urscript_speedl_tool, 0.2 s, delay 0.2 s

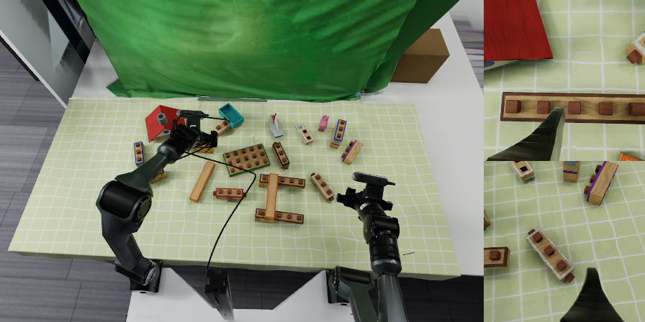R 344 809 308, 14 74 66, 98 -2 -18, 44. L -155 872 536, 2 86 51, 100 0 -5, 94. Camera 977, 0 89 46, 100 0 0

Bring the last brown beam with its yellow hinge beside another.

speedl(in_tool([0.000, 0.000, 0.000, 0.00, 0.00, 0.00]), a=5) # right
rq_move(139) # right
speedl(in_tool([-0.007, 0.001, 0.046, 0.00, 0.00, 0.00]), a=5) # left
rq_move(12) # left
